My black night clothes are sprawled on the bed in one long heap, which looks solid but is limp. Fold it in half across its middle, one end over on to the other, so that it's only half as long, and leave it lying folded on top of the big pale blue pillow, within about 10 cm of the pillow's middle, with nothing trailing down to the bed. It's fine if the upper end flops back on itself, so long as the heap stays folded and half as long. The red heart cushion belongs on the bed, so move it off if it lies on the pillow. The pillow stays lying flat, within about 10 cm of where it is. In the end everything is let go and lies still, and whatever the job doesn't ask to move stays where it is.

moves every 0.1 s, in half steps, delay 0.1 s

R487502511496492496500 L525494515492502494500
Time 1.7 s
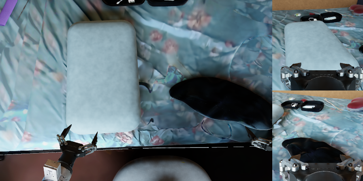C575 R614716281479560577597501526103e611675135 L448715274524559577596497472104e458675132

R473506523492486490500 L551488530485502487500
R465504530491482488500e590494538 L564476543487506485500e314426536
R473500521494486494500e575484525 L547488522490506494500
R475502519494486492500 L545502514484506493500e358418552
R471508523490484490500 L559492529483504485500e346418585
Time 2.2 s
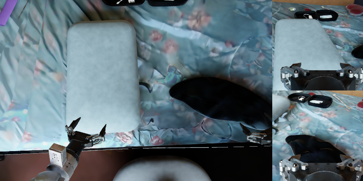C575 R607718287475568569592494539103e631670144 L461711283533565569594480473104e430666143

R467504531492482490500 L563492531480508489500
R477512511492486492500 L541494520488506493500
R479514511490488492500e597424564 L541490526490506494500e438474577
R473512521488486489500e618404599 L553494530485504487500e427468605
R467512523489480485500 L558490539485506487500
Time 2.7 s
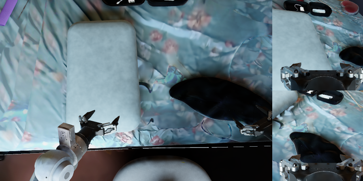C575 R600719293472575560585490551103e656655162 L475709290543570557590466473104e407652166

R479510511494486492500 L535494526490502494500
R481508515494488492500 L535494528490502494500e450428596
R475510523490484490500e553430614 L555496530485504485500e437364643
R471508529491480486500e552412640 L553500534482506489500
R485508517494490492500 L525504521488502495500
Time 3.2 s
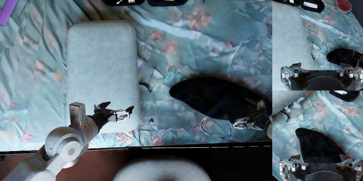C575 R593722297472581551576487563103e670636190 L488707297553570548584452475104e397629197

R483508517494490492500 L521512521486502499500e524356633
R475512521490484490500 L549508526482504489500
R473508531491480486500 L561508533483506487500
R489508518494490490500 L533506522488502493500
R487512515494488490500 L533504524490502494500
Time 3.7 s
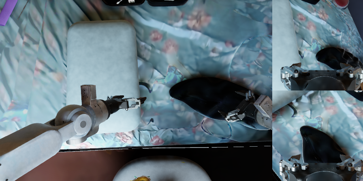C575 R587723302473586544568485572103e670616217 L498708303559571539580444480104e402603226

R475518515490484490500 L551502530485504487500
R471512529491480486500 L560502537483506485500
R463520532489478485500e422422637 L533504526490502492500
R452524540487476483500e399424646 L507504512
R473520529491484486500
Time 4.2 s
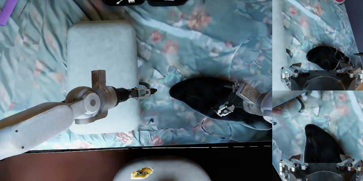C575 R577729308477593529551486585103e654599247 L508709308566569530574435484104e408601239

R471522529493484488500
R459532530487478485500e396468597
R465520528492484490500e404464578
R472522533493484488500
R465536528487480483500
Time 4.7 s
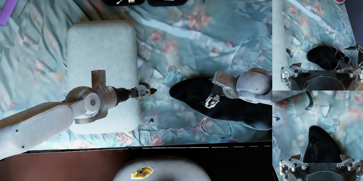C575 R569735312483597517536490593103e633592267 L508709308566569530574435484104e408601239

R465524530495484488500
R469522527494484490500e406492546
R467528523489482487500e390492547
R469524531493484488500
R487516521496492492500
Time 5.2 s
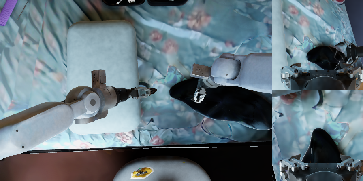C575 R559741318492599507520494598103e612592279 L508709308566569530574435484104e408601239

R487512513496494494500
R483512513496492494500
R481514513496492496500
R485512511496494496500 Le494508496
R488508509496494496500e470508509 Le494508496
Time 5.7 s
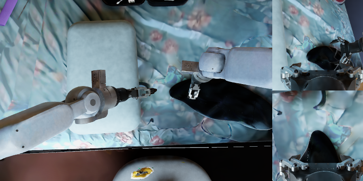C575 R556745320497600503513498599103e602595283 L508708308567568530574435484104e408601239

R490506508498496496500
R494508508498496498500
R496510504498496498500
R494508506498496496500
R494506504
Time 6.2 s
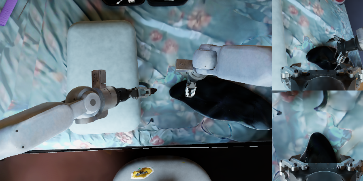C575 R553746322499600501509499600103e597597284 L508709308566568530574435484104e407602239

R498504504
hold
hold
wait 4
R494526498
R486552497500496500500
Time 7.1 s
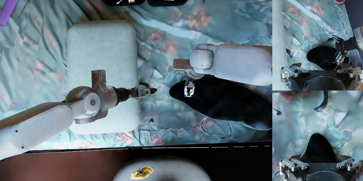C575 R553748322500600501509499600103e595600285 L508709308566568530574435484104e407602239

R480566493
R482562499500496500500e499564516
R488538501e512544509
R488532499
R490534504
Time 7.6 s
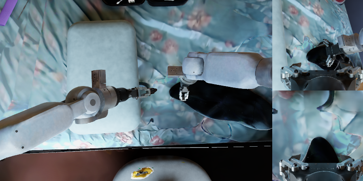C575 R550761321500600501506499600103e594611288 L508709308566568530574435484104e407602239

R492536500
R494522502
R496516504e510522502
R498518504e514524501
R496518500
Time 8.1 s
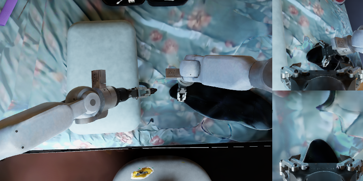C575 R549768321500600500505500600103e593618289 L508709308566568530574435484104e407602239

R496514502
R496510504
R496510502
R496512502
R496512502
